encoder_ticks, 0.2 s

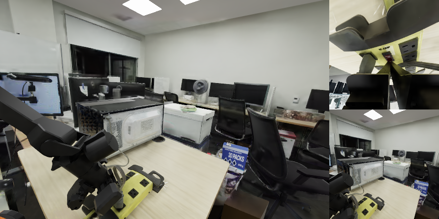R joints -43 107 64 -16 -13 160, 348 -270 61, 51 -18 -84, 32 95 0, 0. Camera 138 -584 431, 80 55 -24, 58 -81 7
1562,3261,2775,1862,1905,3864,0

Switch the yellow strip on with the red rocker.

1562,3267,2769,1874,1903,3868,0
